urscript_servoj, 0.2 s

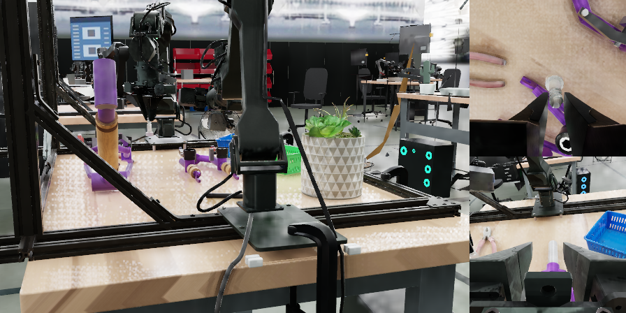R joints -9 105 53 40 -13 -174, 40 55 177, -8 97 -23, 99 5 -13, 32. L joints -16 109 94 -75 -1 -133, -104 113 144, 0 1 -100, 45 -89 -1, 12. Camera -283 -1223 269, 30 94 -17, 95 -30 0
servoj([-0.1546, 1.8316, 0.9255, 0.7045, -0.2260, -3.0415]) # right
rq_move(153) # right
servoj([-0.2739, 1.9027, 1.6412, -1.3134, -0.0101, -2.3146]) # left
rq_move(218) # left

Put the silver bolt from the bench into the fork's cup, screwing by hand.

rq_move(152) # right
servoj([-0.2455, 1.8907, 1.6376, -1.3071, 0.0016, -2.3401]) # left
rq_move(255) # left
